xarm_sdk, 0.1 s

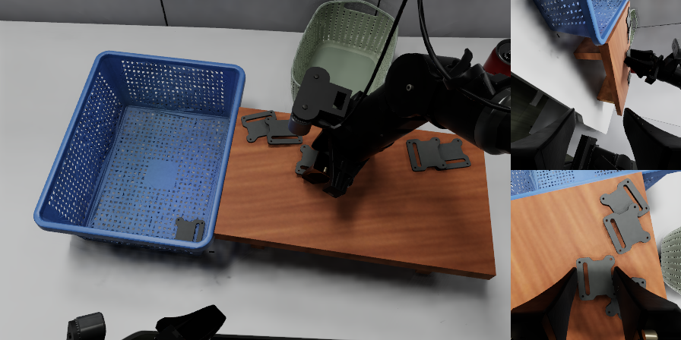R 321 -56 135, 11 43 -90, 96 -28 -2, 44. L 94 69 145, 67 -60 -44, 33 -29 90, 57. Camera -2 11 691, 48 2 -88, 5 -100 0
right.set_servo_cartesian([320.9, -55.9, 134.6, -178.8, -26.2, 73.1])
right.set_gripper_position(372)
left.set_servo_cartesian([93.5, 69.4, 145.0, 116.1, 0.4, 48.1])
left.set_gripper_position(485)

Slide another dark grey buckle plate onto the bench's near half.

right.set_servo_cartesian([320.6, -55.8, 141.3, -179.5, -26.8, 73.3])
right.set_gripper_position(287)
left.set_servo_cartesian([93.5, 69.5, 145.2, 116.3, 0.4, 48.1])
left.set_gripper_position(491)
